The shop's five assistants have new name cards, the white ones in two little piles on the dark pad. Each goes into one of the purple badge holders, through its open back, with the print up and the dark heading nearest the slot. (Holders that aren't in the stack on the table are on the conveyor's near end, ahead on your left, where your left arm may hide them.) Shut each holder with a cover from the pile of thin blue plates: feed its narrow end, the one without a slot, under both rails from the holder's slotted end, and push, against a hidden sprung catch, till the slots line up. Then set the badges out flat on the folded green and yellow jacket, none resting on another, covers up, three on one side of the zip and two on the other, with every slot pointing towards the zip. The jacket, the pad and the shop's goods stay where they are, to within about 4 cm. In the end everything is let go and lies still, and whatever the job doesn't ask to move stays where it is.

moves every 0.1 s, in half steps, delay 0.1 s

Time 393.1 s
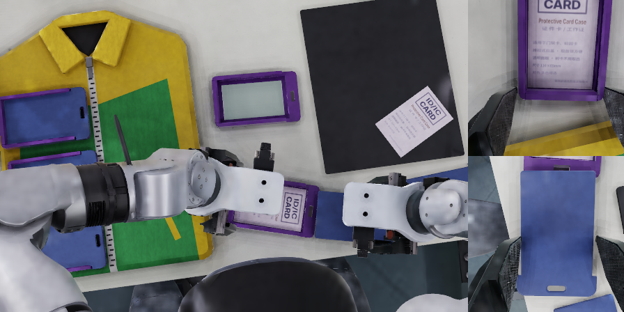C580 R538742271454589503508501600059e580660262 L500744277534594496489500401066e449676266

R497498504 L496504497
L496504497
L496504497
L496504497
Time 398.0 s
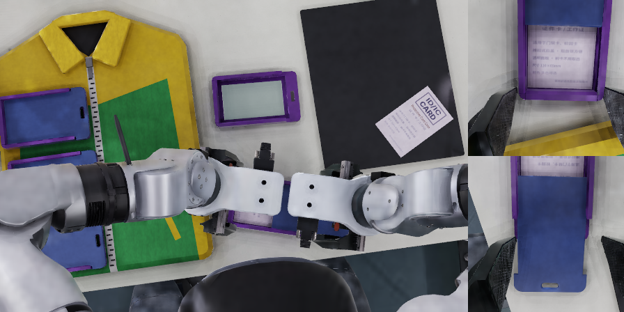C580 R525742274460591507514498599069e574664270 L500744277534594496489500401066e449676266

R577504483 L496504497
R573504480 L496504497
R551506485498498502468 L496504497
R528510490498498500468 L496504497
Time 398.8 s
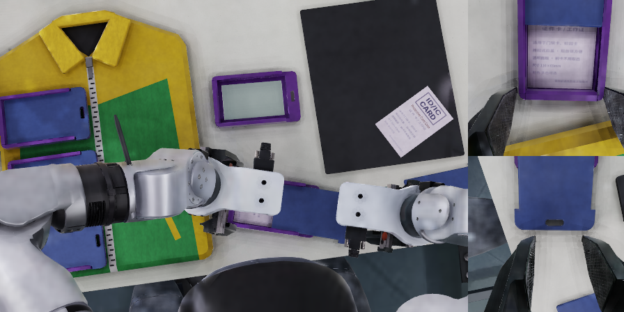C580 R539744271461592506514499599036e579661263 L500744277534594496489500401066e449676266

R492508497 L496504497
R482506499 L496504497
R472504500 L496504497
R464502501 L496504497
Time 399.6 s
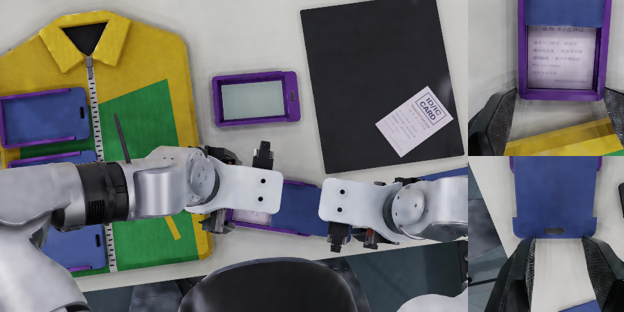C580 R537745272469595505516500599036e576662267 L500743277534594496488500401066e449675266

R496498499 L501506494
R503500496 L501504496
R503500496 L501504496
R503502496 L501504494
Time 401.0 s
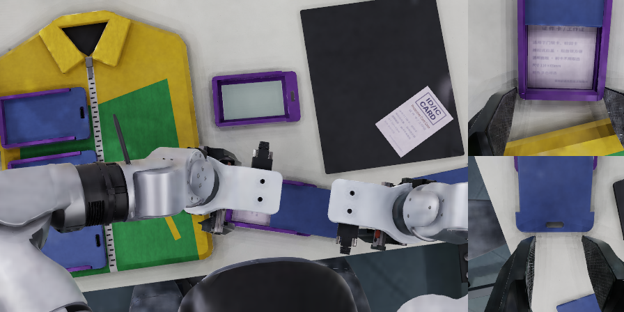C580 R538743271464593506516500599036e579660264 L500744277534594497489500401066e449676266

R508510497 L501504494
R506512499 L501504494
R506512497 L501504494
R505506497 L501504494
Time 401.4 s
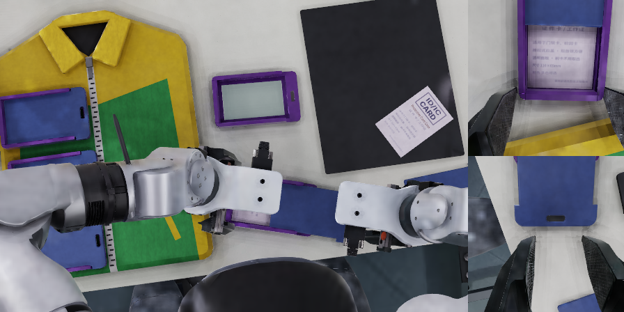C580 R539744271462592506516500599036e579661263 L500744277534594497489500401066e449676266

R505504497 L501504494
R503504496 L501504494
R505504497 L501504494
R503504496 L501504494
R503502496 L501504494
L501504494
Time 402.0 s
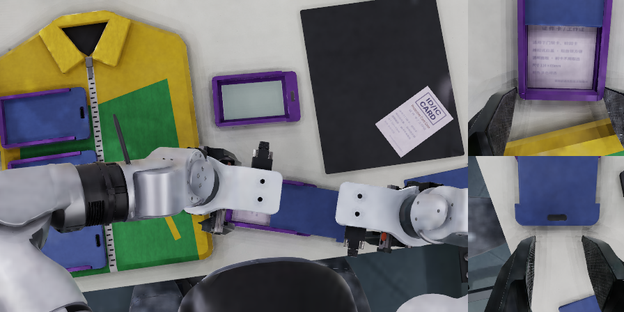C580 R539744271462592506515500599036e579661264 L500744277534594497489500401066e449676266

L501504494
L501504494
L501504494
R498502502 L501504494
R496506501500500502500 L501504494
R489506505 L501504494
R483502506 L501504494
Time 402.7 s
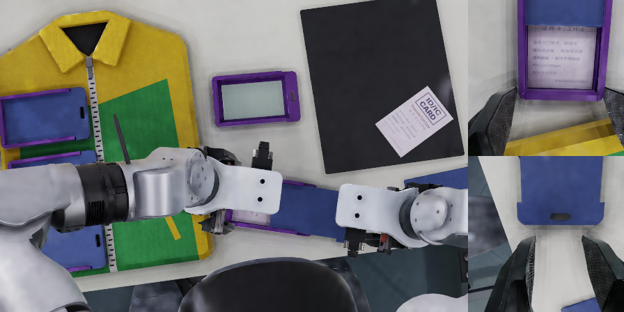C580 R539745270462592505515501599036e579662264 L500744277534594497489500401066e449676266

R479500507 L501504494
R479498507 L501504494
R477498505 L501504494
R500500500 L501504494
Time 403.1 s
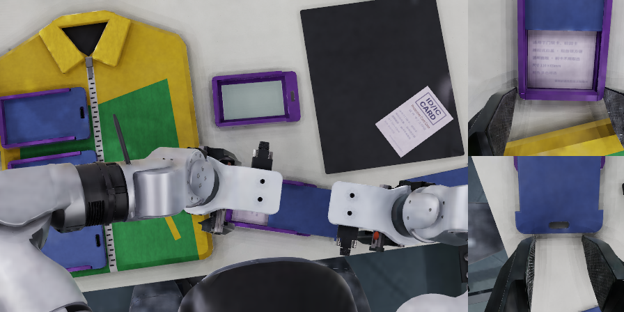C580 R537746271462592506515500599036e578663265 L500744277534594497489500401066e449676266

R500500500 L501504494
R518500501 L501504494
R506500497 L501504494
R506500499 L501504494
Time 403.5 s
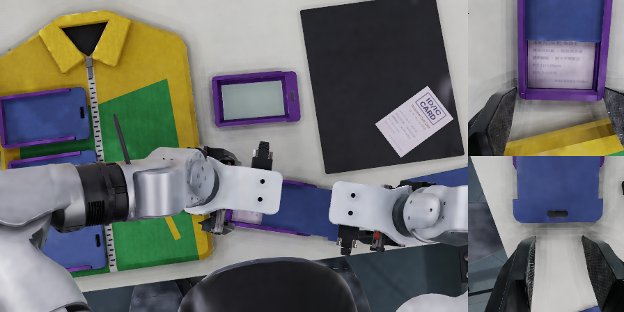C580 R537746271462592506516500599036e578663265 L500744277534594497489500401066e449676266

L501504494
L501504494
R500498502500498498500 L501504494
R497494504 L501504494
R491494505 L501504494
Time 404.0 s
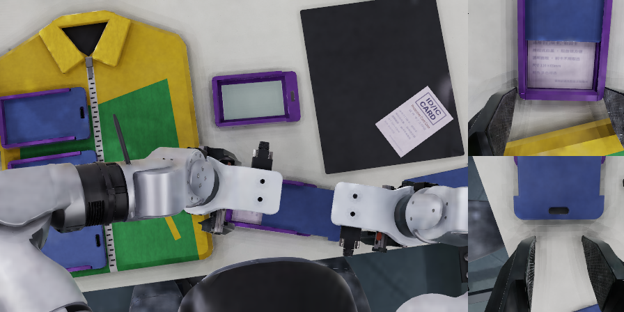C580 R538746271462592506515500599036e578663265 L500744277534594497489500401066e449676266

R482496501 L501504494
R477498505 L501504494
R473496506 L501504494
R475496509 L501504494
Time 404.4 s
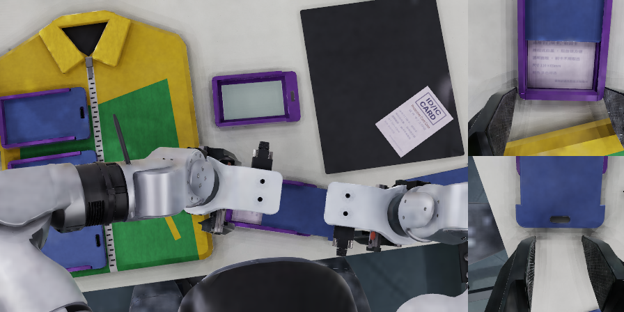C580 R536745271463593505514500599036e577663266 L500744277534594497489500401066e449676266

R473496506 L501504494
R473496506 L501504494
R473496506 L501504494
R473496506 L501504494
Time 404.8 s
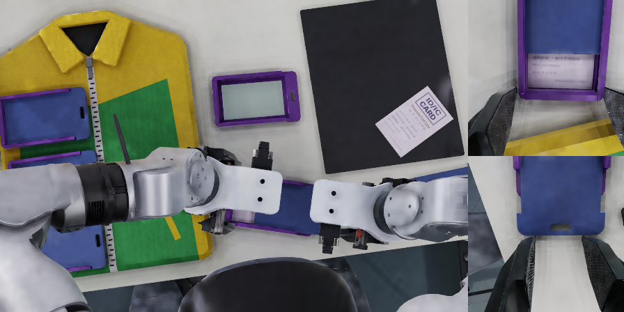C580 R532745271463593505514500599036e575664269 L500744277534594497489500401066e449676266

R475496507 L501504494
R481496505 L501504494
R483496506 L501504494
R477496507 L501504494
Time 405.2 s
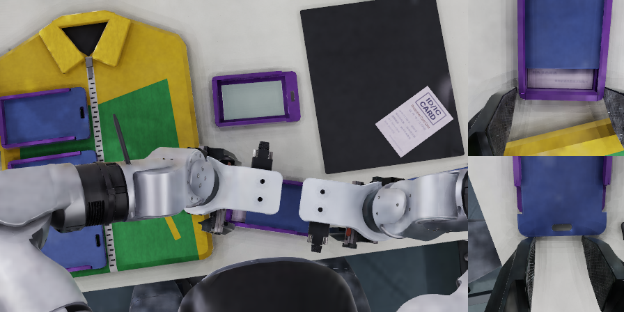C580 R529746272463593505515501599036e574666270 L500744277534594497489500401066e449676266

R477496507 L501504494
R479496507 L501504494
R479496507 L501504494
R481496507 L501504494
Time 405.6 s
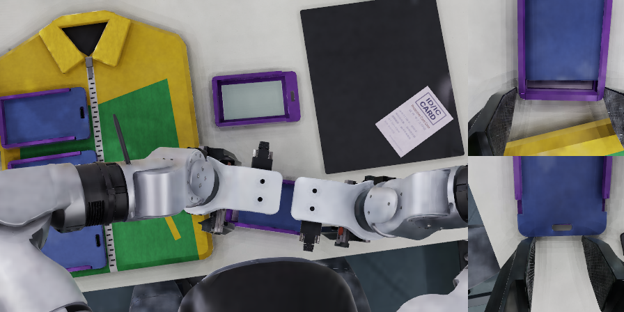C580 R527746272463593505514501599036e572666272 L500744277534594497489500401066e449676266

R487496506 L501504494
R491496505 L501504494
R491496505 L501504494
R491496505 L501504494
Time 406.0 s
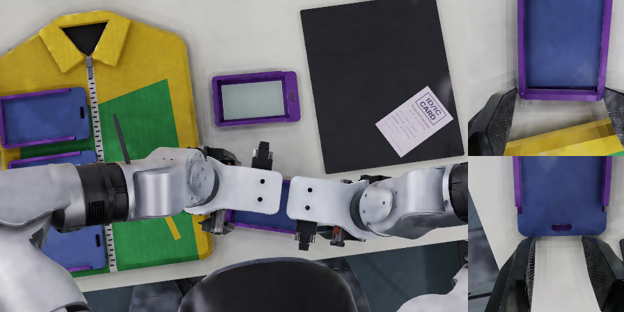C580 R526746272463593505514501599036e571667272 L500744277534594497489500401066e449676266

R493496505 L501504494
R493496505 L501504494
R495498503 L501504494
L501504494
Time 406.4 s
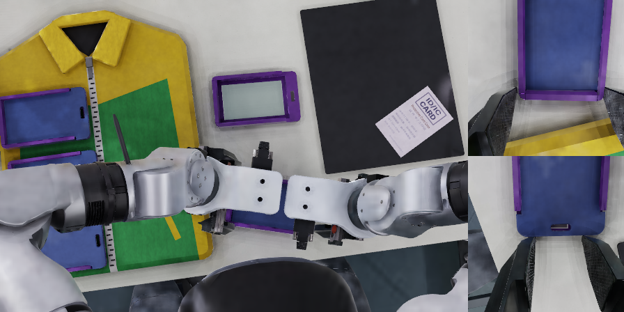C580 R525745273463593505514500599036e571667272 L500744277534594497489500401066e449676266

L501504494
L501504494
L501504494
R496498501502500502500 L501504494
R494498503 L501504494
R494496503 L501504494
R491496505 L501504494
R491496505 L501504494
R492496503 L501504494
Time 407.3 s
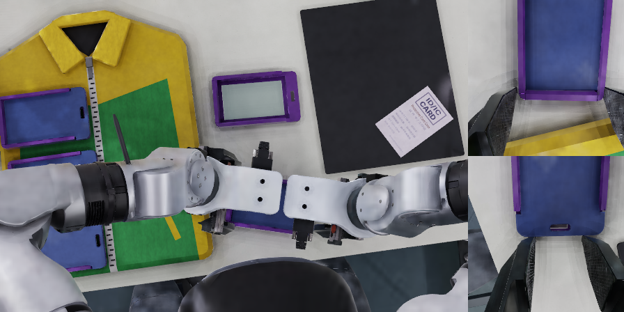C580 R525745273464593505514500599036e571667273 L500744277534594497489500401066e449676266

R492496503 L501504494
R492496503 L501504494
R492496503 L501504494
R492496503 L501504494
R492496503 L501504494
R492496503 L501504494
R504486503 L501504494
R514476500 L501504494
R513480496 L501504494
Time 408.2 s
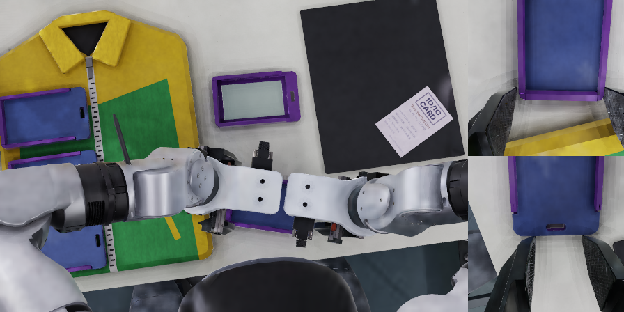C580 R525744274462592507515499599036e571666272 L500744277534594497489500401066e449676266

R514496488 L501504494
R512506486 L501488494
R512506490 L501472494
R512506490 L501458494
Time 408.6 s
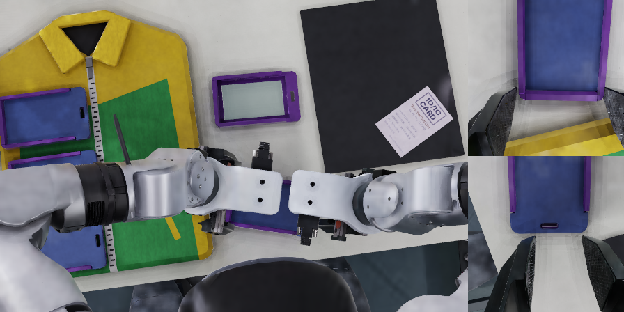C580 R525742274460592507514498599036e573664271 L499743277533594496489500401066e449675266

R512506490 L506448503501504496490
R509504491 L500456498501540496490
R507504495 L495466493501574496490
R505502497 L489482492502598498490
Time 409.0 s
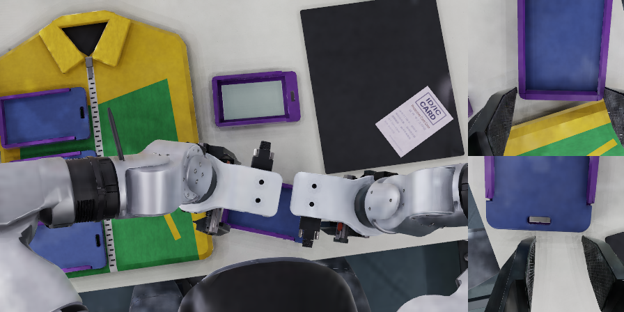C580 R526742273461592506514499599036e573664271 L499736276533594491476499403066e448670267

L483494492500602500490
L483498492500602500490
L483496492500604498490
L481496493502604500490e529512512
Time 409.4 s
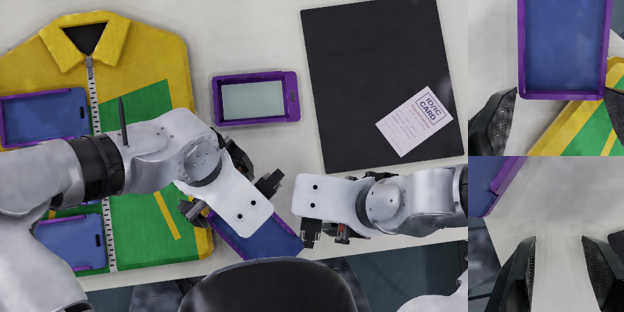C580 R526742273462592506514500599036e573664271 L497735274523593473426500433066e451667270

L478496495502602500490e535516513
L480494499502602498490
L480494499502602498490
L480494499502600500490
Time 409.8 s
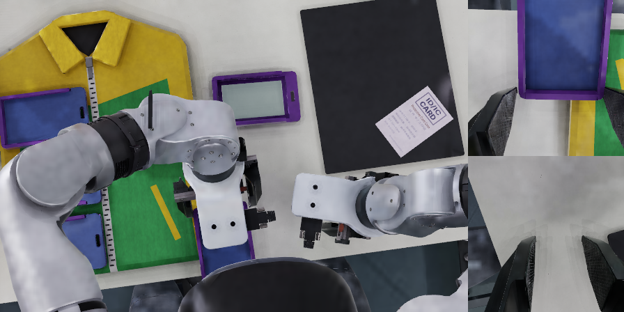C580 R526742273462592506514500599036e573664271 L495735271504593465400501490066e458669272

L478494499502600500490
L474494498502600502490
L474494498502600502490
R495490509502498500500 L478494499502600500490
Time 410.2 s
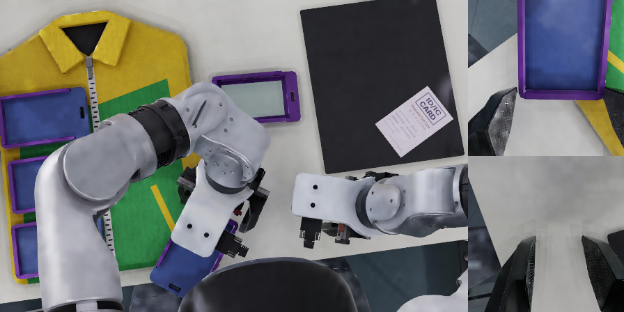C580 R526742273462592506514500599036e573664271 L492735270483594469414501550066e467671274

R489482519500496498500 L478494499502600500490
R466482558501488494516 L480494497502596502490
R443488591499482492516 L482496496502592502490
R433494618500480488522 L486500500502570500490
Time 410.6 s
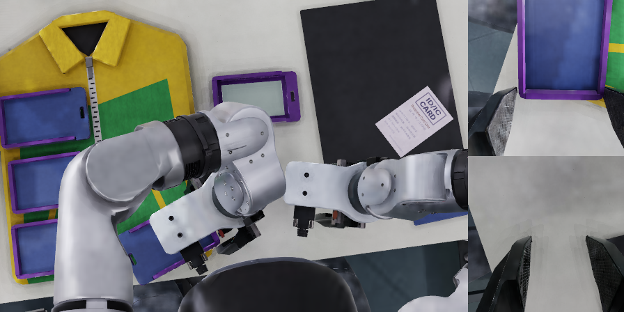C580 R523740278464593503508499600047e569663274 L488735268469594484456501590066e472673274

R436494628502484486515 L490502503502550500490
R438490627504486488519 L495500505502526500490
R442488627505486491513 L497498504500512500490
R455486607507490493512e426520512 L497498504
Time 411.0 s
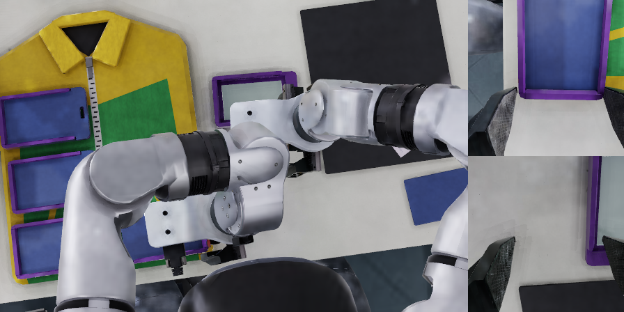C580 R511741296472596496494502600073e552664283 L487736268467594493482500598066e472674273

R462484588506494497506 L497496504e507478505
R480482558508500499500 L497496504e507478505
R487484535506500501500 L497498504
R493486519
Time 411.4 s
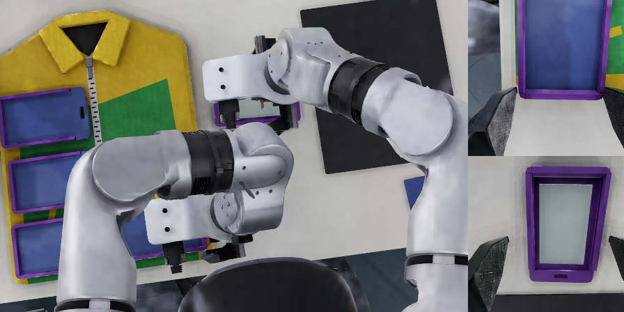C580 R506741307476597496489502599081e542667284 L487735268467594494483500599066e473672274

R492488517506500503500
R490488513505500505500
R490488513
R490490511
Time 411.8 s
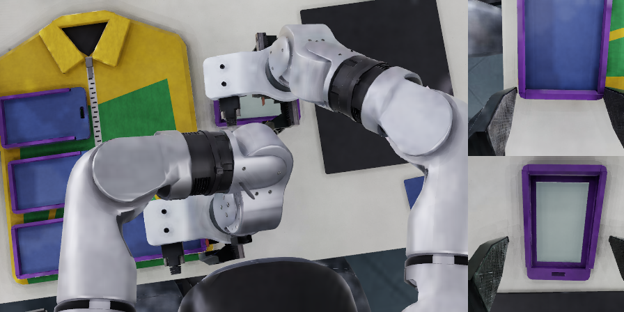C580 R506740308476597496489501599081e542667284 L487735268467594493483501599066e473672274

R495494507
R497496506
R498498502
hold
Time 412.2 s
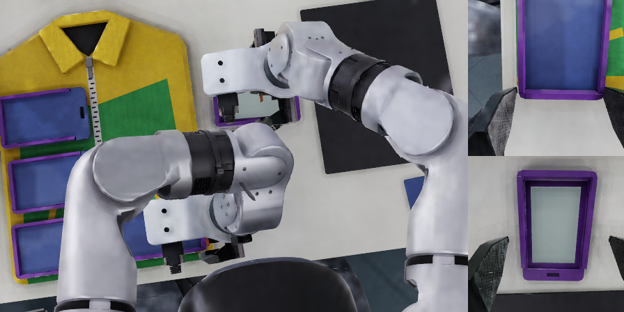C580 R505739309474597497490500599081e542667284 L487735268467594494483500599066e473672274

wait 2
R500508498 L500506500
R502514498 L500512502
R502520498500502502500 L500514502
R504522499 L502512502e512494502
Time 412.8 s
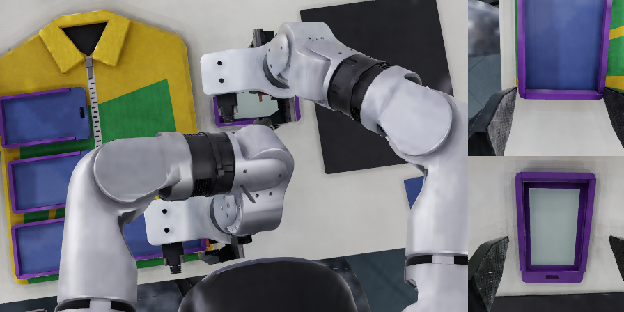C580 R505740309474596498490499599081e542668284 L487737268467594494484500599066e473672274

R504522499 L502510502e514486504
R502520498 L500512502
R502518498 L496514497
R504512499500500500471 L498508500
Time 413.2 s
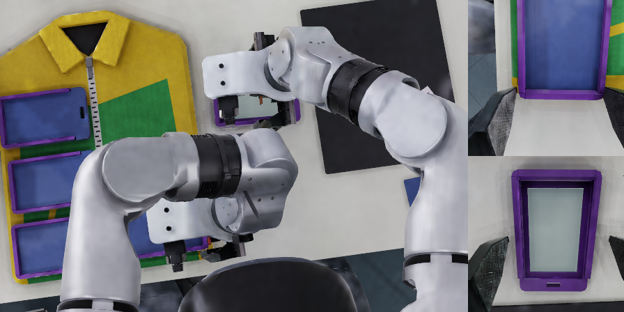C580 R505743309473596498490499600081e542670284 L487738269467594494483500599066e475671274

R504508499498500500471 L498504498e506494501
R506506497498500500483 Le508492501
R506506497498500498486
R505506495498500498486 L501502496
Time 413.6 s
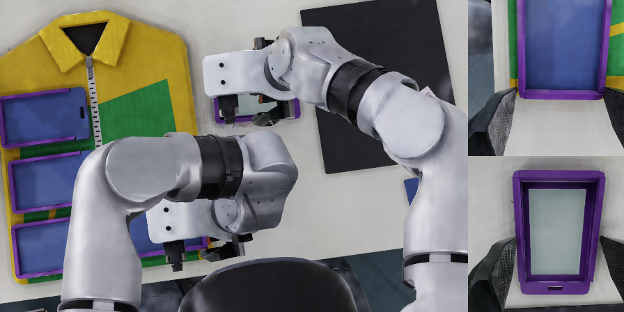C580 R505744310472596499490499600066e541671284 L487739269467594495484500599066e475671274

R505506495498500498486
R505506497 L500502498500500502514
R505506497 L500502498500498502506
R505506497
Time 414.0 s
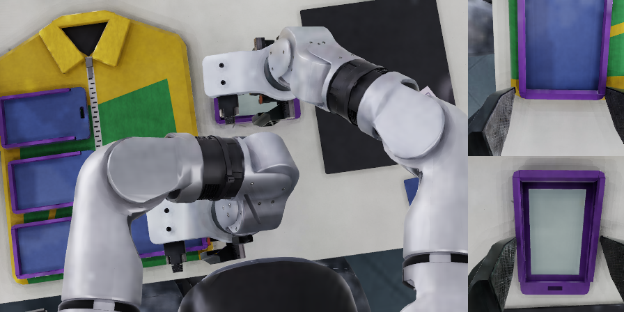C580 R505744310472596499490499600066e541671284 L487739268466594494484500599072e476671274

R505506497
R505504497
R505504497
R505506497
R505504497
R505504497
R505506497
R505504497
R505504497
R505506497
R505506497
R505504497
R505504497 L500478500
R505506497 L500458500
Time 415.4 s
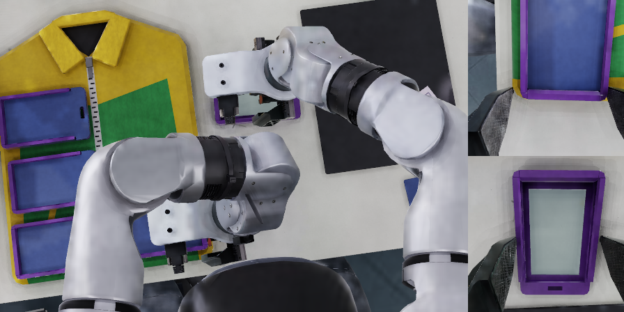C580 R505744310472596498490499600066e541671284 L487739268466594494483500598072e476670274

R505504497 L492464497498480500500
R505504497 L487484492496458497500
R505506497 L477496495498424498500e465470503
R505504497 L472498500500402500500e454470500
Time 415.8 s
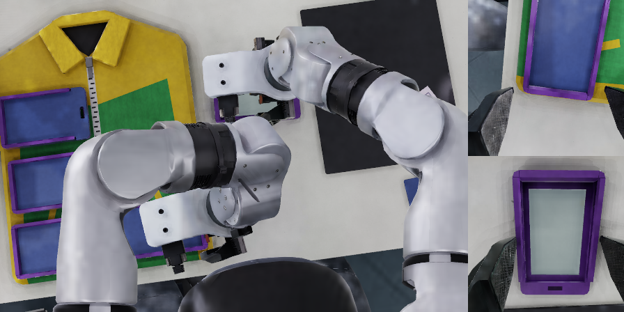C580 R505744310472596498490499600066e541671284 L485733269467594489467500594072e473665275

R505504497 L470498500500390500500
R505506497 L470500496498388498500
R505488497 L470496498498388498500
R505472497 L472496500498390500500
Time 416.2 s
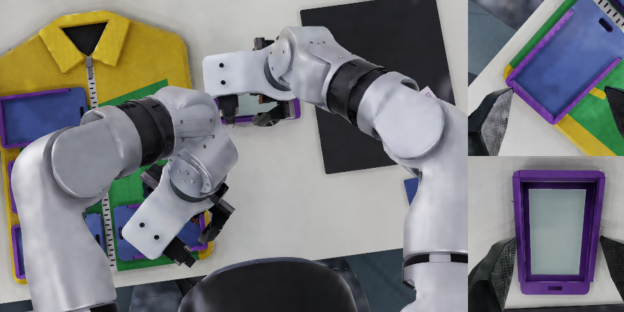C580 R505744310472596498490499600066e542670284 L480733269482594471416500554072e462660274

R503470476 L472496496498390500505
R497470463 L472498496498390500505
R497480437501498504490 L472498496498390500500e418498448
R495484423501494504490 L472498496498392500500e423500443
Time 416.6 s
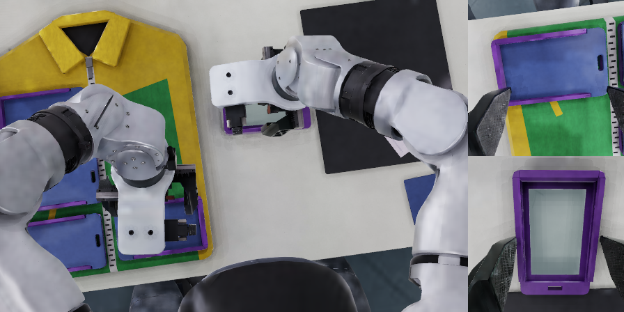C580 R508741305475597498490500600066e546667284 L474732270504594466401500488076e448657268

R495486402500494502490 L476496501500392500500
R495486388500494502490 L477494503500392498500
R499490379500494502490 L474498498498390498500
R501494375499494504490e528528488 L472498496498390500500
